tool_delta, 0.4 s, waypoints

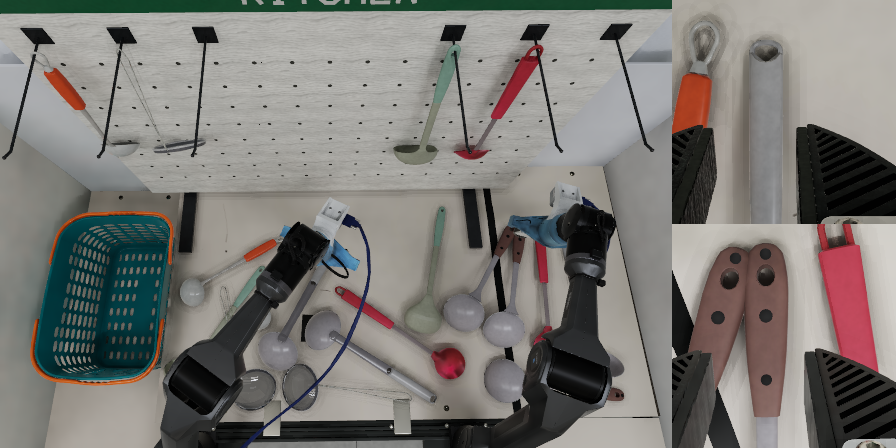R 449 922 287, 8 97 22, 95 -1 -30, 35. L -11 919 254, 13 96 24, 89 -1 -45, 30. Camera 1021, 1 95 32, 100 -1 0

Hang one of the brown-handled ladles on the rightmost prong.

R444501538500483501499 L490500532500492501499
